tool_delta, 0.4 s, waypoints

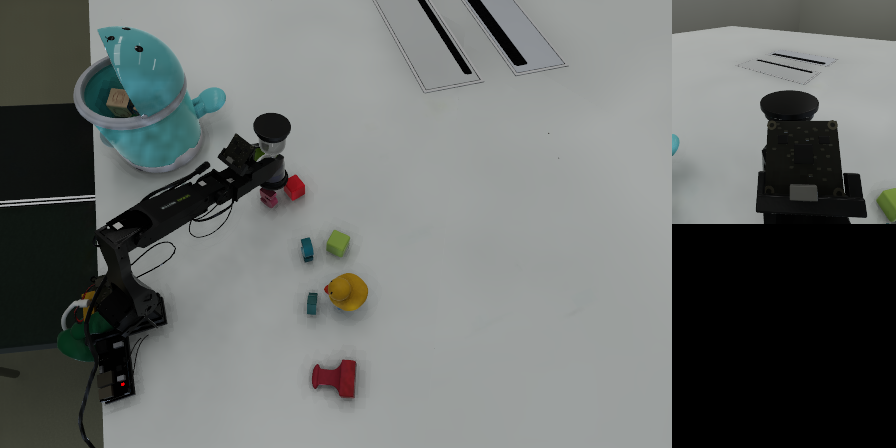R -68 423 329, 58 32 75, 79 1 -62, 20. Camera 523, 5 88 47, 100 -6 0

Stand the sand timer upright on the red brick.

R508511510495506501480
